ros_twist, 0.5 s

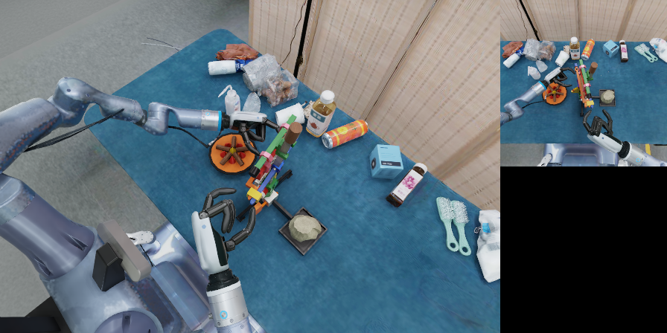R 303 -69 331, 95 14 -28, -8 98 20, 44, tips -9 93 122, -22 129 145, -24 79 88, -41 80 80, -57 82 66. L 505 51 162, -21 -98 -5, 98 -21 0, 66, tips 3 89 133, 19 142 151, 19 78 80, 37 82 73, 54 83 64. Camera 181 -221 850, 32 34 -89, 73 -68 0

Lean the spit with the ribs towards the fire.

right_twist: {linear: {x: 0.148, y: 0.014, z: 0.081}, angular: {x: 0.00, y: -0.38, z: 0.16}}
right_gripper: {position: 0.051}
right_thumb: {thumb_x: 0.000, thumb_y: 0.000, thumb_z: 0.000}
right_index: {index_x: 0.000, index_y: 0.000, index_z: 0.000}
right_middle: {middle_x: 0.000, middle_y: 0.000, middle_z: 0.000}
right_ring: {ring_x: 0.000, ring_y: 0.000, ring_z: 0.000}
right_little: {little_x: 0.000, little_y: 0.000, little_z: 0.000}
left_twist: {linear: {x: 0.000, y: 0.000, z: 0.000}, angular: {x: 0.00, y: 0.00, z: 0.00}}
left_gripper: {position: 0.073}
left_thumb: {thumb_x: 0.000, thumb_y: 0.000, thumb_z: 0.000}
left_index: {index_x: 0.000, index_y: 0.000, index_z: 0.000}
left_middle: {middle_x: 0.000, middle_y: 0.000, middle_z: 0.000}
left_ring: {ring_x: 0.000, ring_y: 0.000, ring_z: 0.000}
left_little: {little_x: 0.000, little_y: 0.000, little_z: 0.000}
